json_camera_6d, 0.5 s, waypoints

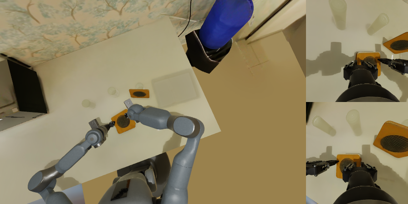R -184 87 1219, -28 10 95, 82 -50 29, 21. L -299 156 1213, 14 -16 98, 85 -49 -20, 18. Camera 1273, 0 -13 -99
{"right": {"position": [-0.184, 0.087, 1.219], "rotation": [-0.501, -0.863, -0.061, 0.818, -0.495, 0.294], "gripper": 0.021}, "left": {"position": [-0.299, 0.156, 1.213], "rotation": [-0.512, -0.857, -0.063, 0.847, -0.491, -0.203], "gripper": 0.018}}

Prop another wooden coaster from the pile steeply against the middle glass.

{"right": {"position": [-0.201, 0.063, 1.164], "rotation": [-0.366, -0.819, -0.442, 0.841, -0.495, 0.220], "gripper": 0.019}, "left": {"position": [-0.314, 0.112, 1.167], "rotation": [-0.369, -0.819, -0.439, 0.926, -0.282, -0.252], "gripper": 0.017}}
